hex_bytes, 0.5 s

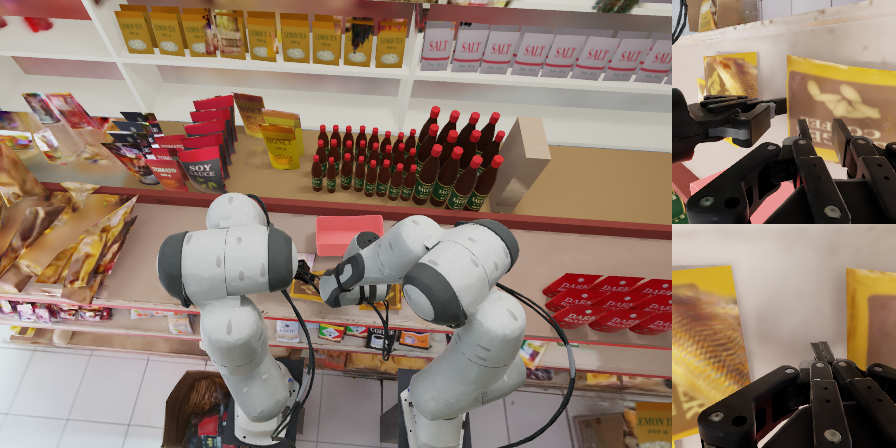R 33 1234 469, -18 98 2, -98 -18 12, 1. L -77 1173 472, 70 70 -15, -69 72 9, 23. Camera 1250, 1 87 50, 100 -1 0

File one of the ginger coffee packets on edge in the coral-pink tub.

80380A801800800800FE87FC80180A7EC7FB804FFF
